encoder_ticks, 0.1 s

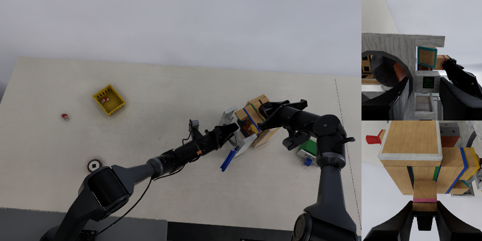R joints -15 97 -76 44 52 109, 434 -293 234, 60 37 -71, -53 85 0, 31. L joints -47 131 -76 11 -50 -97, 380 -191 172, 54 -84 -1, 1 0 100, 41. Camera 71 -36 966, 39 2 -92, 6 -100 0
1881,3157,1179,2553,2642,3290,31,1518,3538,1178,2178,1475,943,41

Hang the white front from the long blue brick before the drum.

1881,3157,1179,2553,2642,3290,0,1514,3547,1156,2188,1485,935,0
